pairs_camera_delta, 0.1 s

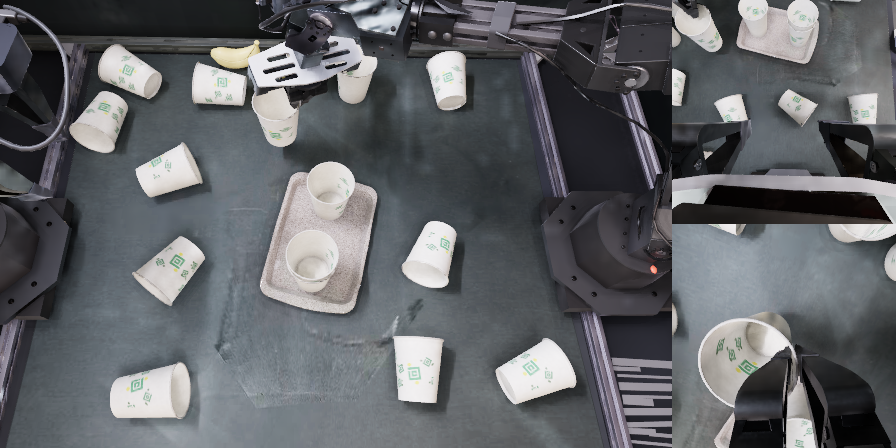R -60 -188 717, -24 20 95, 90 -32 30, 2. L -297 -64 485, 44 35 83, 4 91 -40, 63. Camera 711, 5 -40 -92

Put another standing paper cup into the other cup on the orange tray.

R: position x=+32 y=+19 z=-62 rotation rx=+0.9 ry=-5.1 rz=-7.9 grip=-2 | L: position x=+0 y=+0 z=+0 rotation rx=+0.1 ry=+0.0 rz=+0.0
